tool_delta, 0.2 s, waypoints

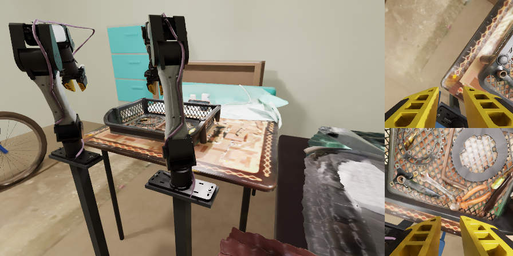R -151 163 832, -6 97 24, 99 9 -13, 24. L -527 153 880, -6 93 36, 98 -1 20, 31. Camera 373, 0 37 93, 100 1 0

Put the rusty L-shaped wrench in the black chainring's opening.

R498500505500498500499 L500500500500500500501
